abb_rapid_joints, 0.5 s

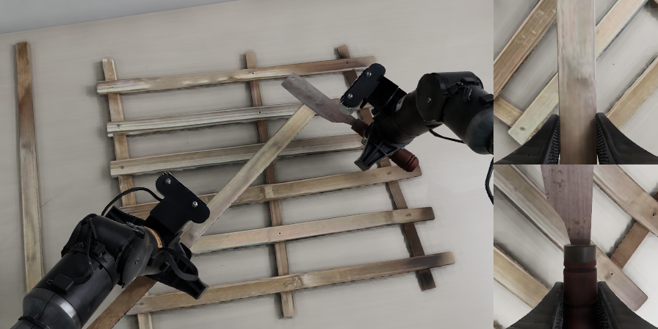R joints 3 108 -65 11 42 -43, 377 -257 80, 20 14 -97, 61 -79 1, 23. L joints -37 94 -56 -7 45 18, 247 88 120, 14 -19 -97, -79 -62 0, 26. Camera 83 12 873, 34 -7 -94, -19 -98 0
T_ROB_R: MoveAbsJ [3.2,107.6,-65.1,10.6,42.4,-42.8], vmax, fine, tool0;
T_ROB_R: g_MoveTo 23.4;
T_ROB_L: MoveAbsJ [-36.6,93.9,-55.5,-6.8,45.3,17.8], vmax, fine, tool0;
T_ROB_L: g_MoveTo 25.7;

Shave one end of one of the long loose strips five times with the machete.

T_ROB_R: MoveAbsJ [-3.6,113.6,-74.9,10.5,45.8,-39.8], vmax, fine, tool0;
T_ROB_R: g_MoveTo 0.0;
T_ROB_L: MoveAbsJ [-36.6,93.9,-55.5,-6.8,45.2,17.8], vmax, fine, tool0;
T_ROB_L: g_MoveTo 0.0;
